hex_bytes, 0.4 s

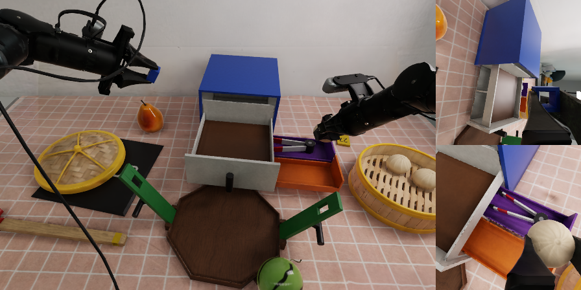R 254 376 461, -26 82 51, 93 7 36, 42. L -144 253 509, 73 49 47, 53 -85 6, 28. Camera 510, 1 67 74, 100 -1 0

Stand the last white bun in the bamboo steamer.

663A647707328688D0A06800800800800800800C6E
